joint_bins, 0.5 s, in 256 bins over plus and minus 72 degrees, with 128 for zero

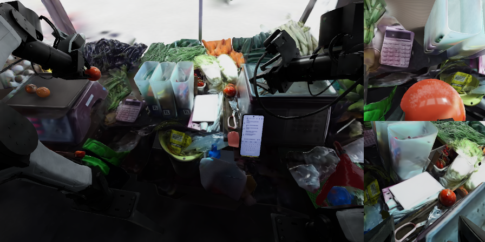R joints 14 75 66 -28 -28 -33, 353 -140 365, 58 62 -53, 80 -57 21, 58. L joints 28 83 87 -67 24 17, 327 406 361, 57 -16 -81, 2 -98 21, 21. Camera -77 3 651, 62 16 -77, 16 -98 -7

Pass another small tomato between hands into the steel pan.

141 146 125 163 94 107 152 97 108 90 169 164 97 49
